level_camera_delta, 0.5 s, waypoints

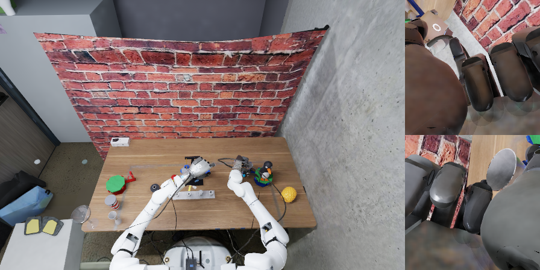R 311 1197 757, 93 27 26, 26 3 -96, 57, tips -73 -130 230, -68 -201 231, -30 -140 134, -6 -137 140, 10 -146 127. L 41 1059 642, 32 80 51, 46 -60 65, 32, tips -60 150 218, -59 191 219, -28 154 120, -7 157 116, 12 162 110. Camera 1339, -1 76 65, 100 1 0

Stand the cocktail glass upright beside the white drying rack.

R476494493500500500506t499501500i500499500m500500500l500500500 L476506501500494500502t500500500i500499500m500500500
